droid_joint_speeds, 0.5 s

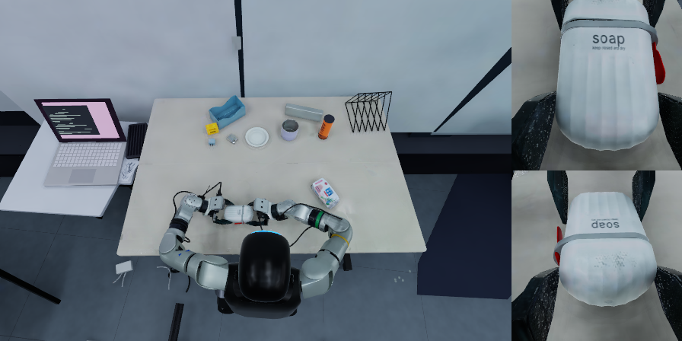R joints -70 -44 83 -1 60 10 23, 250 64 61, 1 87 -50, 100 -2 -1, 67. L joints -31 61 -33 20 -37 -11 -76, 250 135 55, -1 -85 -52, -100 0 2, 67. Camera -85 20 1071, 46 3 -89, 6 -100 0

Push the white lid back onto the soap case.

[0.01, -0.07, 0.01, -0.03, 0.00, -0.03, 0.03, 0.68, -0.01, -0.01, 0.00, 0.01, 0.00, 0.00, -0.01, 0.68]
